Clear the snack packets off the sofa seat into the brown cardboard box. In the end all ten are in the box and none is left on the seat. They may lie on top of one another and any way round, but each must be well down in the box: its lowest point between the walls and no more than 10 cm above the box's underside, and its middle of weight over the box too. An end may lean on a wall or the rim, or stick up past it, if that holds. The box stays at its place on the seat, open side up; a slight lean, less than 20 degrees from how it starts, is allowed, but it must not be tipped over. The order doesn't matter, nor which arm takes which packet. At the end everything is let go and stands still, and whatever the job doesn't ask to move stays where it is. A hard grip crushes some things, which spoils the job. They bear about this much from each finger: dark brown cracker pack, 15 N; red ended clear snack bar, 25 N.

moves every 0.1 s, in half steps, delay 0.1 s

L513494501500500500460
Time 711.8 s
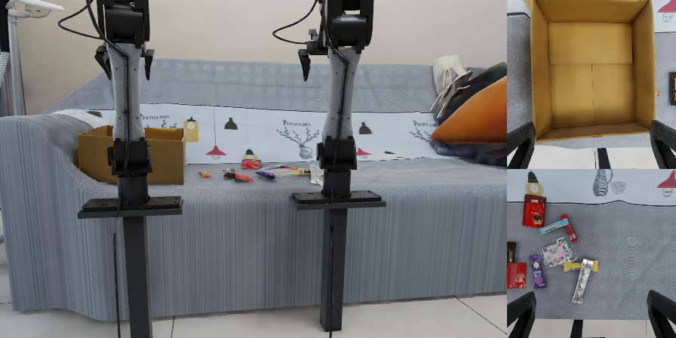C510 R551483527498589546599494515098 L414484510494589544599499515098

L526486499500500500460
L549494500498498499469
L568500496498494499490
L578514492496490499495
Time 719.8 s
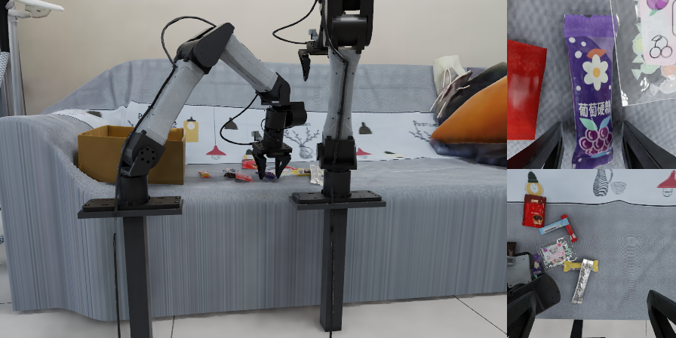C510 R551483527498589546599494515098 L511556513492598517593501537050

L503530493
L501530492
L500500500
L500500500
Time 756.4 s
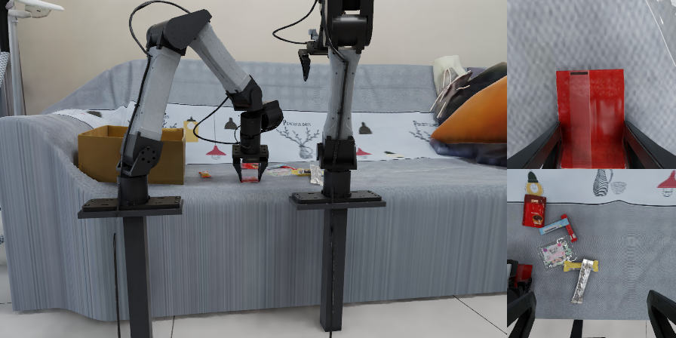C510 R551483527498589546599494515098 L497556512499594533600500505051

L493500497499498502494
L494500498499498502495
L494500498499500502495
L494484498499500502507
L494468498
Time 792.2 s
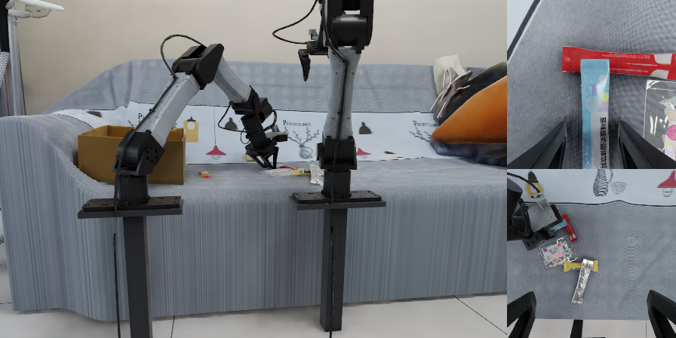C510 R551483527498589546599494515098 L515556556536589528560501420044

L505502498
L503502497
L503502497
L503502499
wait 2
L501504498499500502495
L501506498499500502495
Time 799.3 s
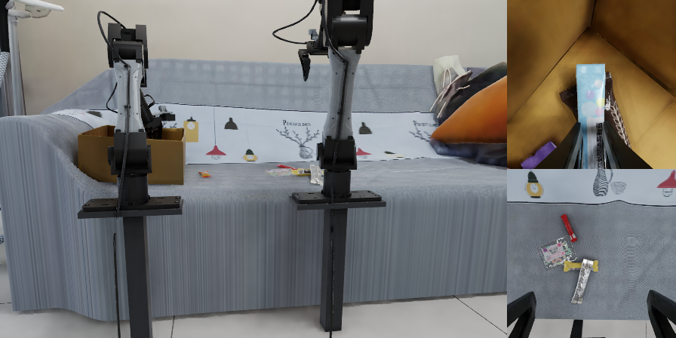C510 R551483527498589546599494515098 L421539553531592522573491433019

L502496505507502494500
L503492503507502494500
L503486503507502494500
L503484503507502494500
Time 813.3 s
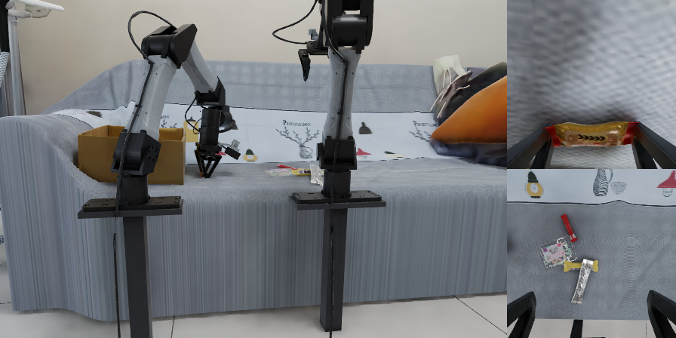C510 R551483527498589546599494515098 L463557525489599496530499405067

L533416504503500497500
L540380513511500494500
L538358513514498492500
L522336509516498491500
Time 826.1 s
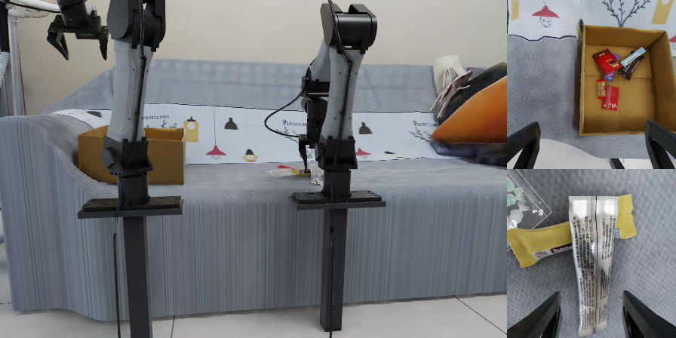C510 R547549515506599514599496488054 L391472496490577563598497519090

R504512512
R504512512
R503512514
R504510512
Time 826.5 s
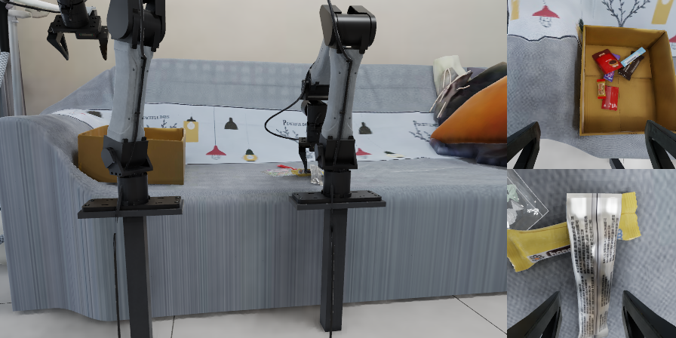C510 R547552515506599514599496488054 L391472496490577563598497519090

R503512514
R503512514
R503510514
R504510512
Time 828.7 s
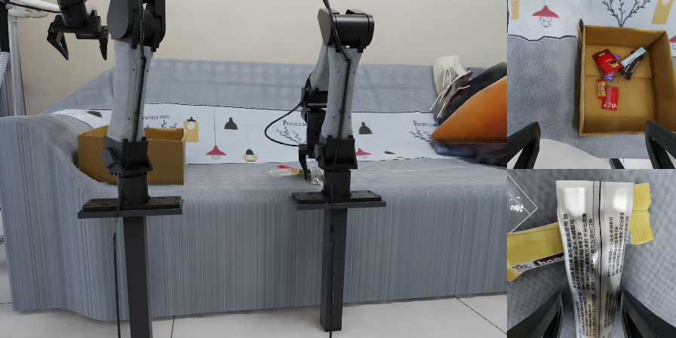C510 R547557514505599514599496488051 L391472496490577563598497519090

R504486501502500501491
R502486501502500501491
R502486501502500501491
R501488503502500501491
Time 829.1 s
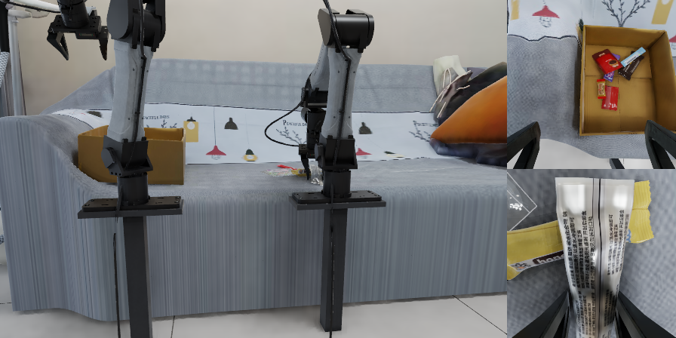C510 R547556514505599514599496488038 L391472496490577563598497519090

R500490504502500501491
R500492506502500501491
R502492507503500499491
R502494507503500499491
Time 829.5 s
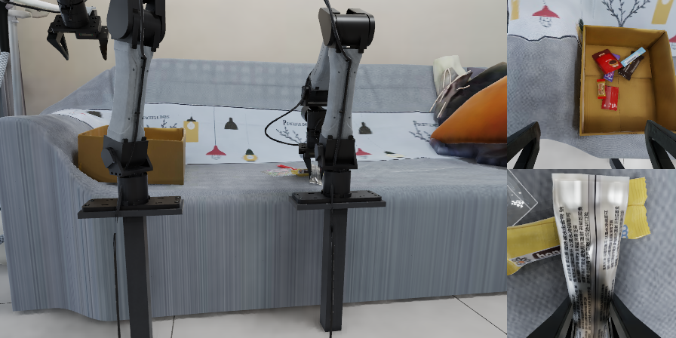C510 R547556514506599514599496488028 L391472496490577563598497519090

R500496504502500501491
R501498503502500501495
R501500503502500501495
R499500502500500500495
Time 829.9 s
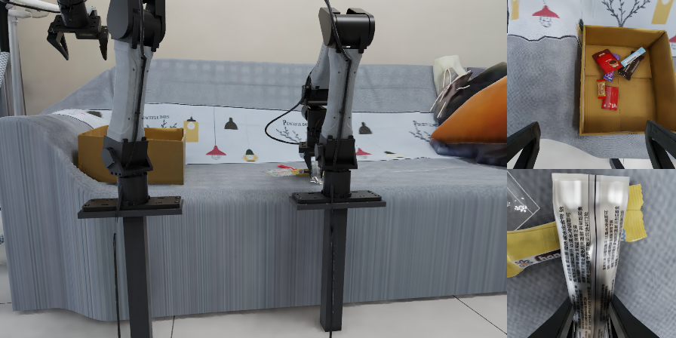C510 R547555514506599514599496487027 L391472496490577563598497519090

R497502501500500500506
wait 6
R497486501
R496468500
R483442500502498501500
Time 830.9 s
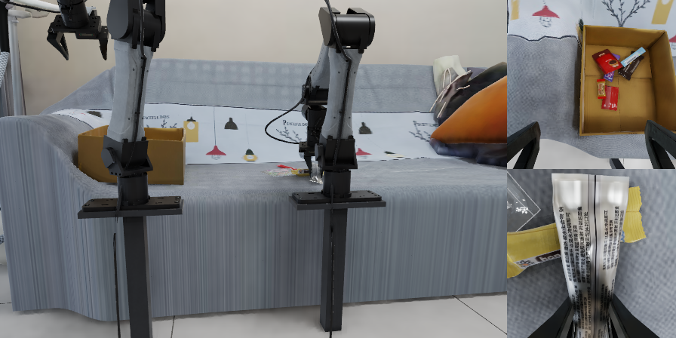C510 R547554515506599515599496487027 L391472496490577563598497519090

R469424497501496503500
R446410490500494504500
R431406484498494506500
R412408478498494506500
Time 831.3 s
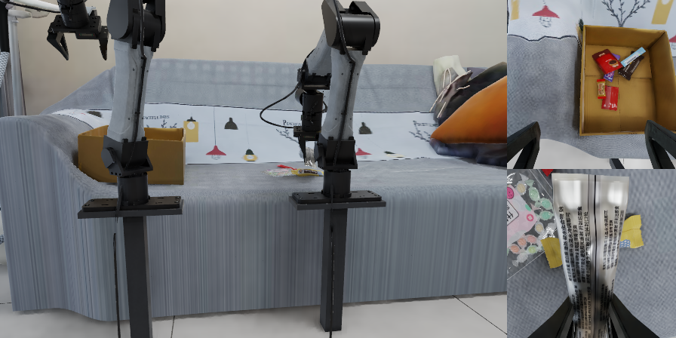C510 R541541518503598520600498492027 L391472496490577563598497519090

R404410476497494507500
R399416478497496507500
R398420480499498508500
R410440484498498506500
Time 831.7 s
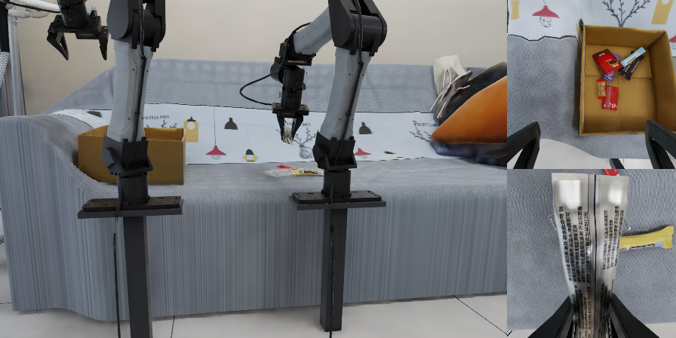C510 R523525518495597525600504503027 L391472496490577563598497519090

R423462487495500502500
R435474490494502498500
R455484493495504496500
R452482496499502497500
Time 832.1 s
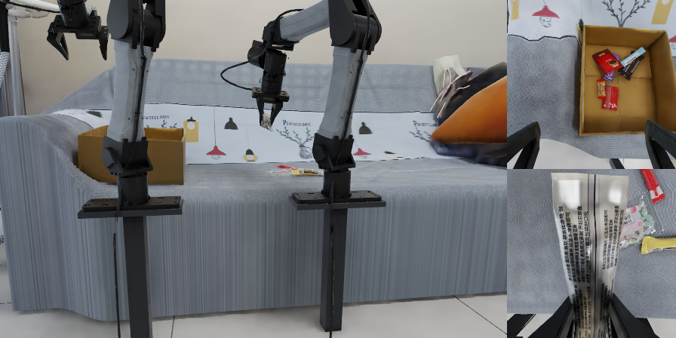C510 R508516517489596525599509509027 L391472496490577564598497519090

R449480499501502498500
R433474502503498499500
R449482504
R447486505503500499500
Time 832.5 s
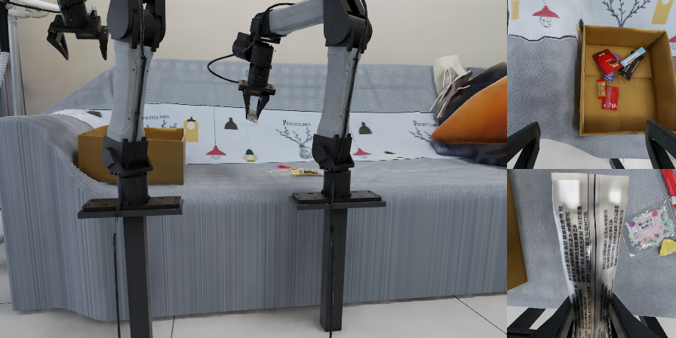C510 R497511517486596525599511513027 L391472496490577564598498519090

R443488503503500499500
R427484506504498500500
R444488506
R444492506505500498500
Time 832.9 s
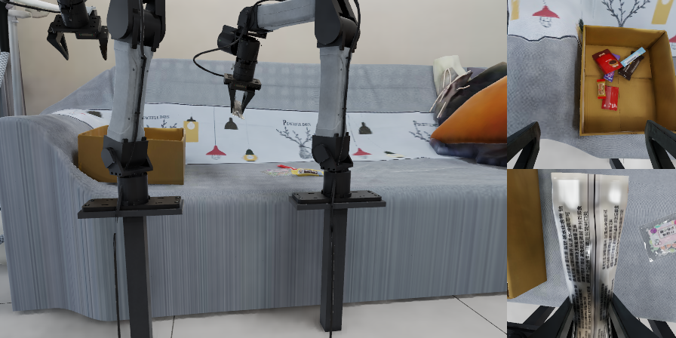C510 R486507517483595526598513517027 L391472496490577564598498519090

R440494506505500498500
R422492508504498500500
R439496508
R441502509505500498500
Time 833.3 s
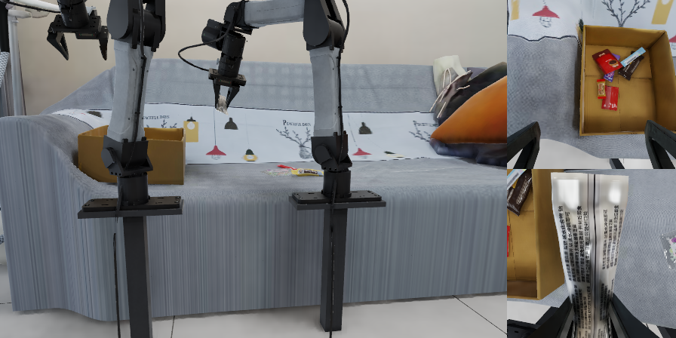C510 R475504517479594528597515521027 L391472496490577564598498519090

R437504508505500498500
R420504507507496498500
R435508507
R437514508503500497500
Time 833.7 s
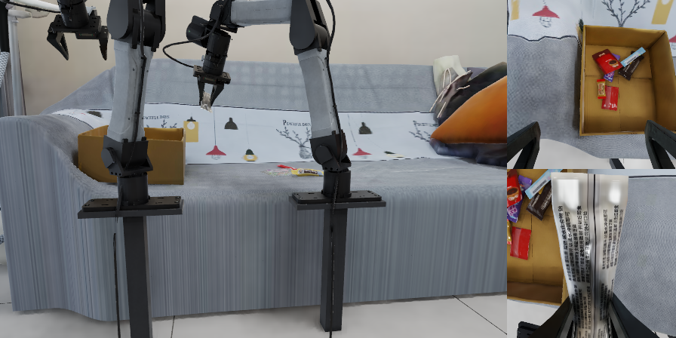C510 R463502518476593529595517525027 L391472496490577564598498519090

R434518509505500498500
R419520509504498500500
R436524505
R435532507503502497500
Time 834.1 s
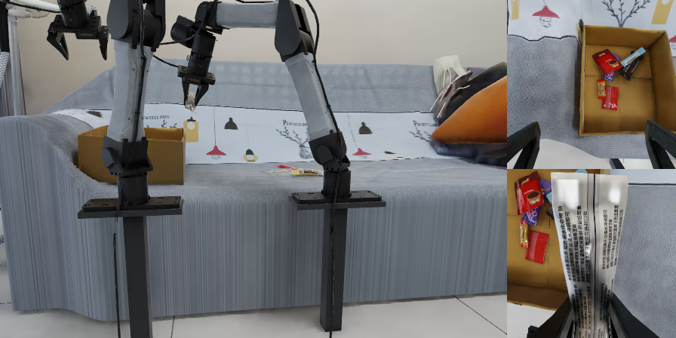C510 R452503518473592530594518529027 L391472496490577564598498519090

R434540509503502497500
R421546510
R438544506
R444556506504504495500
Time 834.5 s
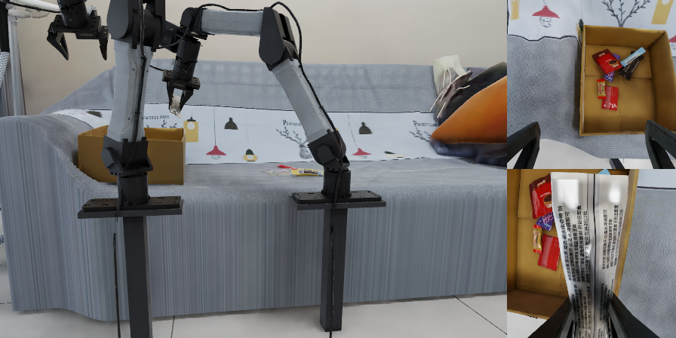C510 R440506519471591530593519530027 L391472496490577564598498519090

R450564506502506494500
R439572508503506497500
R444562510505506498500
R451572511504504500500
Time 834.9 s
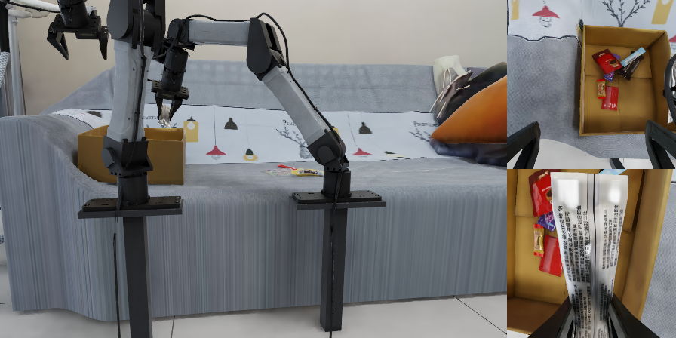C510 R433514519474592529594517530027 L391472496490577564598498519090

R452574513506504502500
R451582515507506505500
R458586514506506502500
R467592508504504500500
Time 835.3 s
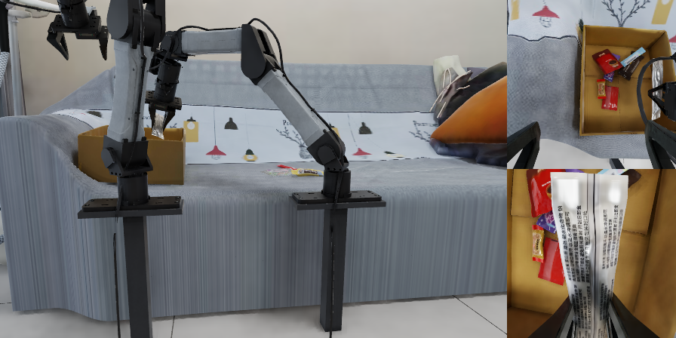C510 R428522519474592529594517530027 L391472496490577564598498519090

R470580510506504500500
R475570509506504502500
R477564510506504502500
R479560509506504500500
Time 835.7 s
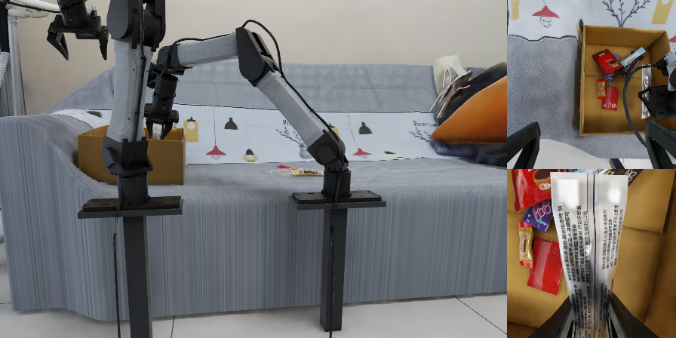C510 R427530519474592529594517530027 L391472496490577564598498519090

R482556508504504500500
R484554507504504500500
R488556504504504500500
R490558505503504497500
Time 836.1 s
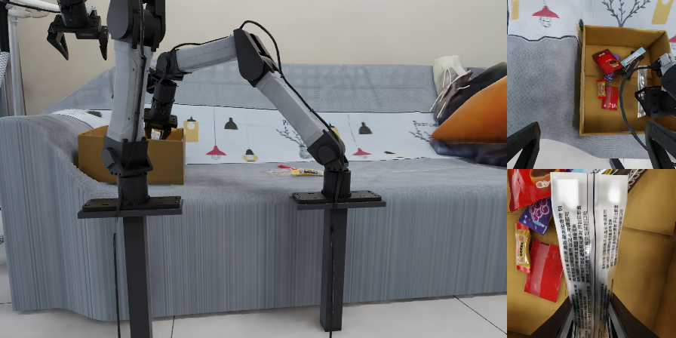C510 R425534520473592530594518530027 L391472496490577564598498519090

R490554505505504498500
R487542506504504500500
R490542505
R492538503
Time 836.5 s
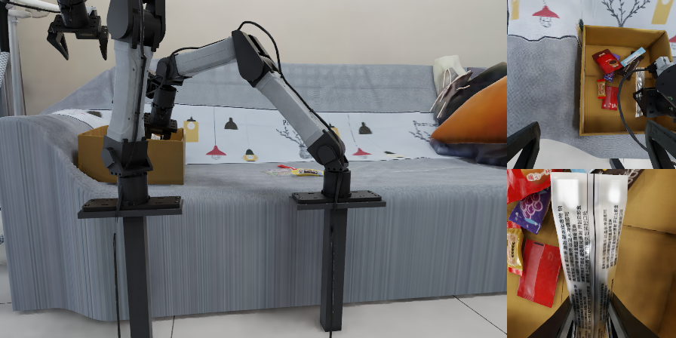C510 R425537520473592530594518530027 L391472496490577564598498519090

R492538503
R495538502
R495538502
R496534500
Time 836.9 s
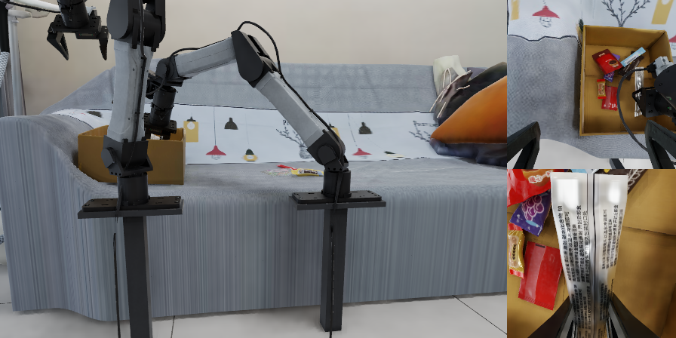C510 R424538520473591530594518530027 L391472496490577564598498519090

R497522501
R497506503
R499496504
R499494502
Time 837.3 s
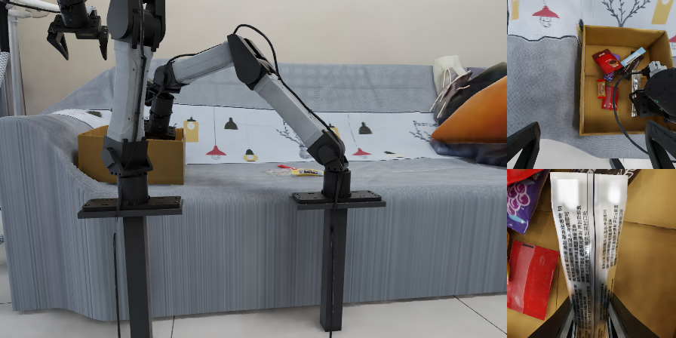C510 R424542520475592531594516529027 L391472496490577564598498519090

R500496500
hold
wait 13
R502498501500500500524
R502498501500500500524
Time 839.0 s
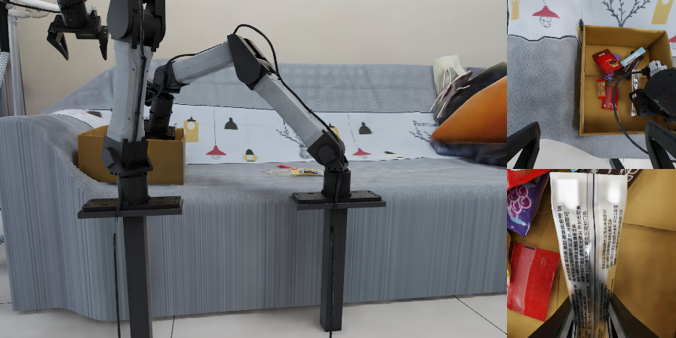C510 R424542520475591532594516529031 L391472496490577564598498519090

R502498501500500500515
hold
hold
hold
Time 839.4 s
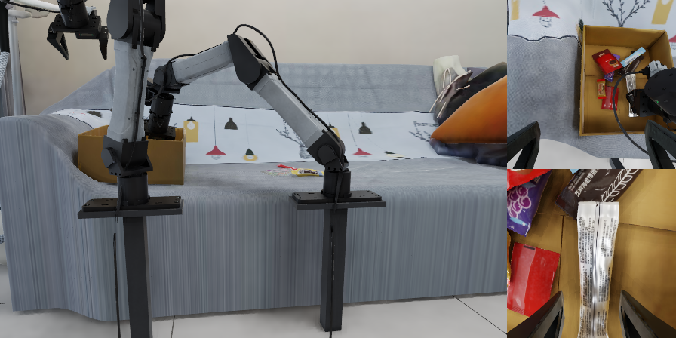C510 R424542520475591532594516529050 L391472496490577564598498519090

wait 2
R502480501
R503464499
R506434500
R508406501
R525382503
R545374500
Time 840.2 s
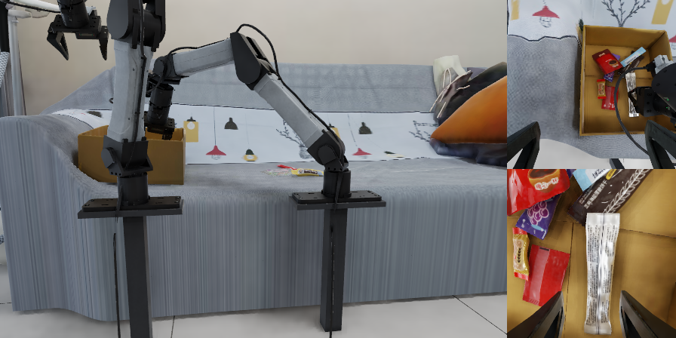C510 R423533520473591532594518529050 L391472496490577564598498519090

R577374500498498495500
R601366501500494496500
R612380505500486496500
R610404504500478496500
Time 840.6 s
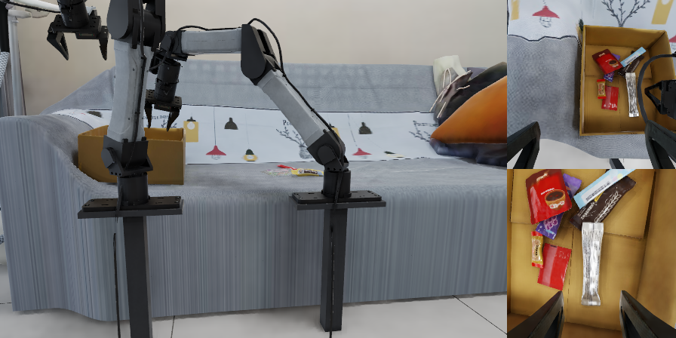C510 R431517521474591533594517529050 L391472496490577564598498519090

R601440499498470493500
R569474493497472490500
R565484493498470493500
R571482495500466494500
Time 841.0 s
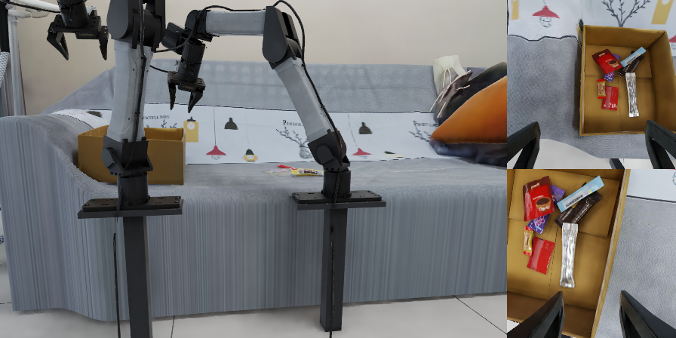C510 R446506523473591531592515537050 L391472496490577564598498519090

R585474497501462496500
R560460506505470504500
R558462505506466507500
R559476502505462504500
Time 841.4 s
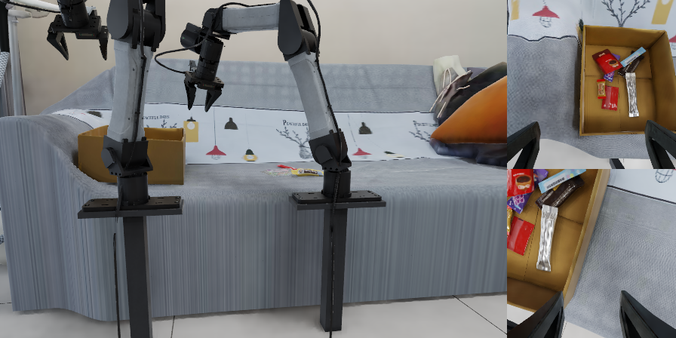C510 R459505523474593528588511547050 L391472496490577564598498519090

R574488499504458501500
R552484505504466506500
R550482504508462507500
R551486503508458507500
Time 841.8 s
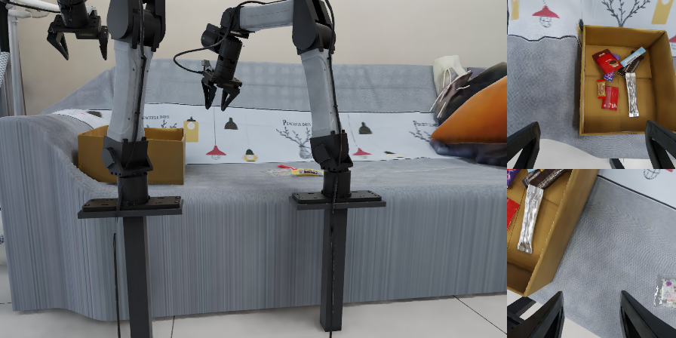C510 R472505524473593524581508558050 L391472496490577564598498519090

R564492501507454505500
R572492507509454506500
R571494504509450506500
R567500498507450505500
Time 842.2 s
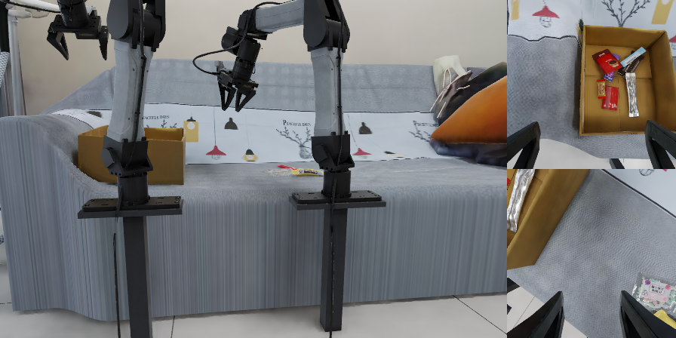C510 R484506526471594520571507570050 L391472496490577564598498519090

R567504498507448505500
R569510495505446504500
R568510490505448504500
R570512486503448503500
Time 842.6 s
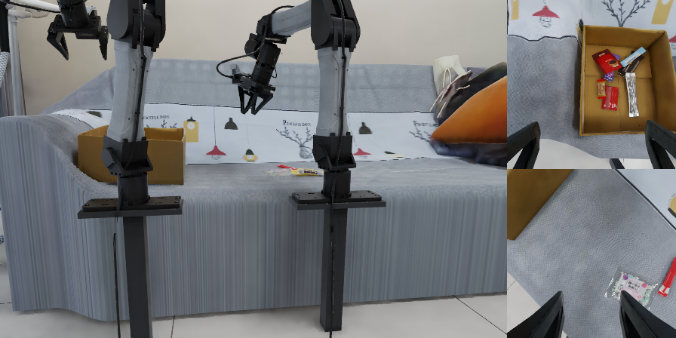C510 R497509529468593518557504582050 L391472496490577564598498519090

R571516483503446503500
R571518483501448503500
R572520481501448503500
R570522480501448503500
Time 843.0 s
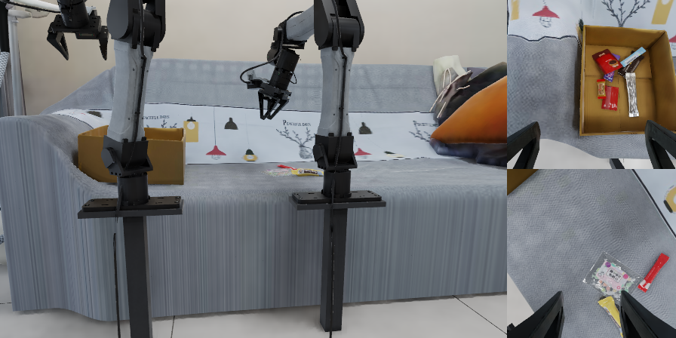C510 R510513531467594514541501591050 L391472496490577564598498519090

R570526480501448503500
R543520478499458504500
R540524479496458505500
R546532481494458504500
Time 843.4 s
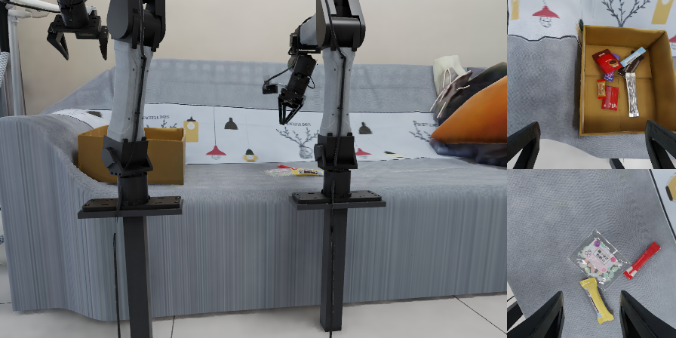C510 R522516531468594512525496597050 L391472496490577564598498519090

R560544483491458505500
R548540482490466505500
R542544480489464506500
R546546481491464505500
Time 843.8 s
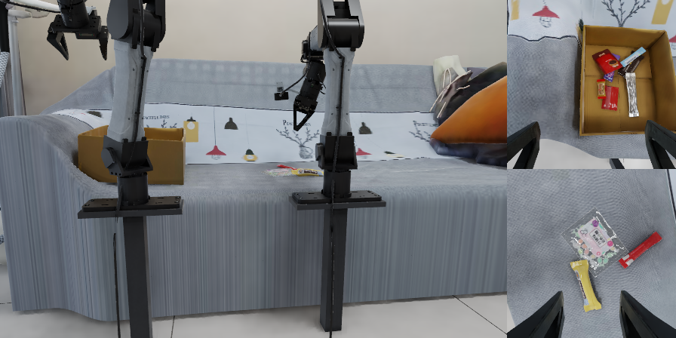C510 R532521532469595509510494599050 L391472496490577564598498519090

R555552481491464505500
R546546481491470505500
R532542485493474506500
R521542489493478506500
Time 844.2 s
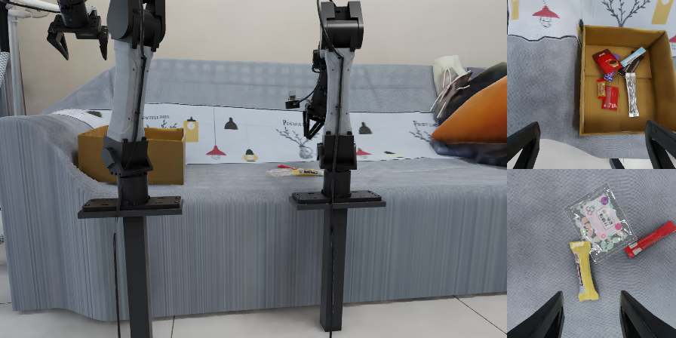C510 R541527531469595504498495600050 L391472496490577564598498519090

R521544491493482506500
R519542495494486504500
R515534495496488505500
R510528495496490505500
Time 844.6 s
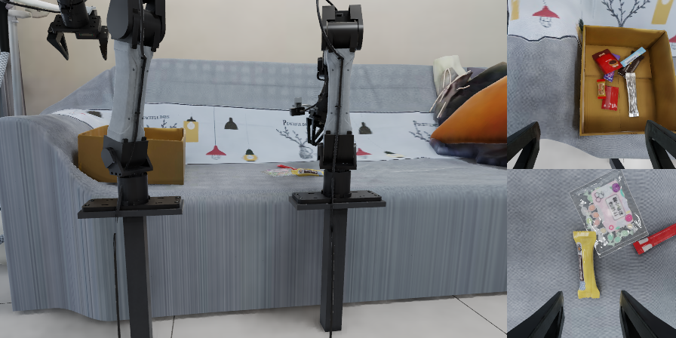C510 R545532531468595501491496599050 L391472496490577564598498519090

R510526495496492505500
R509526493493494506500
R509528493493494506500
R509528493493494506500
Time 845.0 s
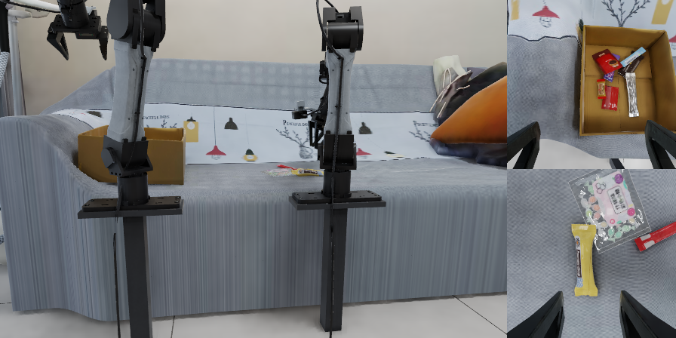C510 R546534531469595502488494599050 L391472496490577564598498519090

R506522491493494506500
R502516490493496506500
R497514490491496505500
R498512489491498505500
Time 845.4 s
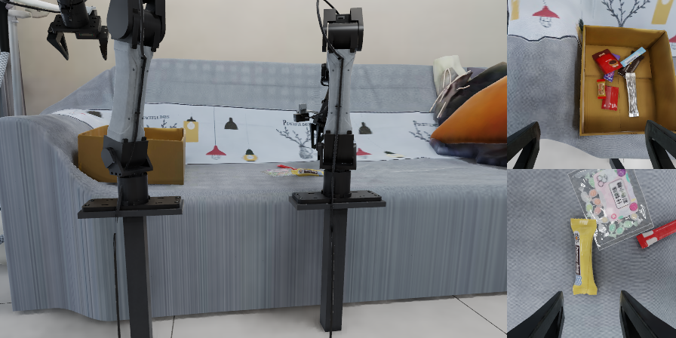C510 R548536532469595502486494599050 L391472496490577564598498519090

R498512489491498507500
R496512488491498507500
R495510490493498508500
R493504491493500506500
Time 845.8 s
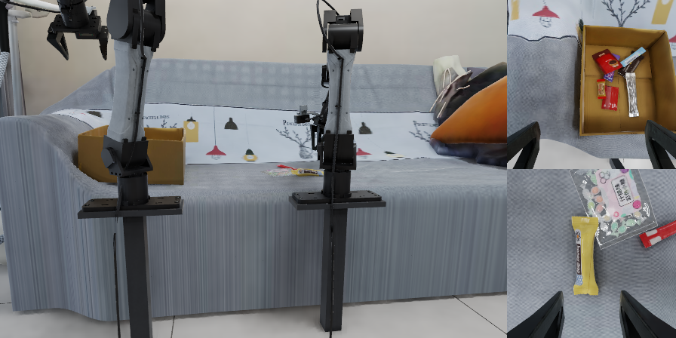C510 R548538531469595500486495599050 L391472496490577564598498519090

R493498491496500505500
R493498491496500505500
R493498491
R495498491
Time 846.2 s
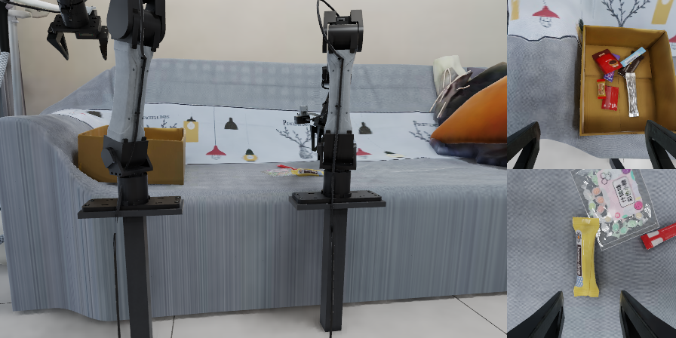C510 R548538531468595499485496599050 L391472496490577564598498519090

R497498492
R500500496
hold
hold
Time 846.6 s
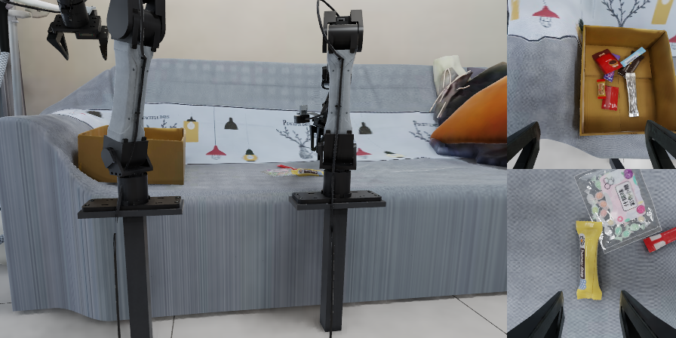C510 R547538530466594498485497599050 L391472496490577564598498519090

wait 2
R491516496500502500495
R480532490500504500495
R479548494503506499494
R485550511510506497500
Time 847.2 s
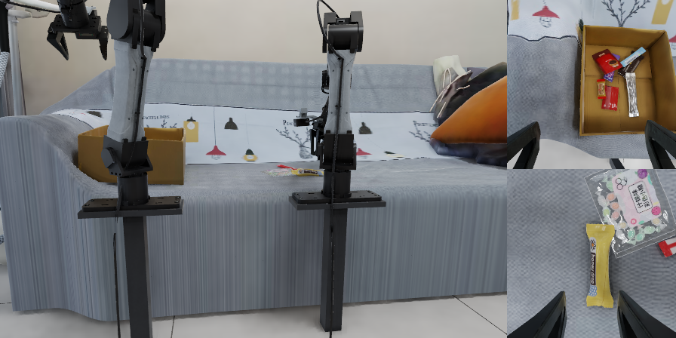C510 R546541526465594493486502599045 L391472496490577564598498519090

R491546529514506497500
R497540535517506496500
R497538535514504497500
R498526533514504497500
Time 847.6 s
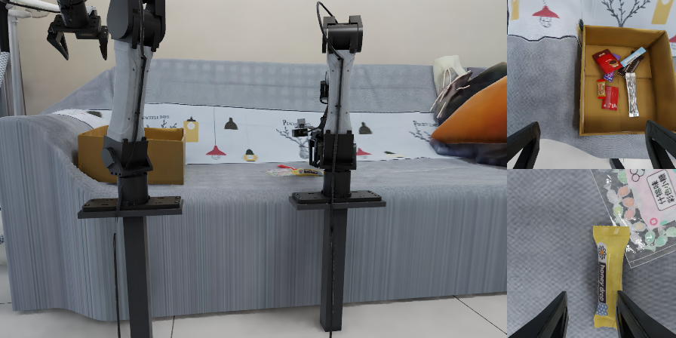C510 R545549525465594493487503599043 L391472496490577564598498519090

R497522531512502496500
R497520529512502496500
R496522526510502497500
R497524525510502497500
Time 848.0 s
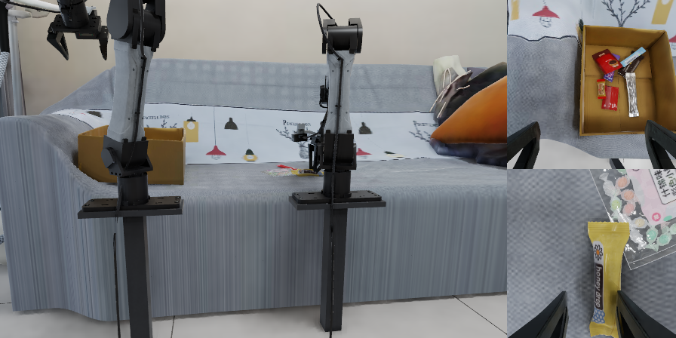C510 R545552526466594495487501599043 L391472496490577564598498519090

R496524522510502497500
R496526520508502497500
R498518523508502497500
R499510525510502497500
